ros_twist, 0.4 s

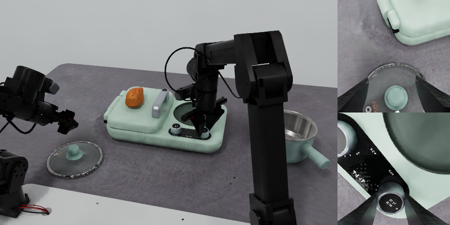R 332 -120 76, 0 0 -100, 78 -63 0, 33. L 206 249 134, 70 -21 -69, -29 -96 -1, 58. Camera -416 -185 615, 82 19 -54, 22 -97 0

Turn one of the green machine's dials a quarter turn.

right_twist: {linear: {x: 0.000, y: 0.003, z: 0.001}, angular: {x: 0.01, y: 0.00, z: 0.60}}
right_gripper: {position: 0.050}
left_twist: {linear: {x: 0.000, y: 0.000, z: 0.000}, angular: {x: 0.00, y: 0.00, z: 0.00}}
left_gripper: {position: 0.058}
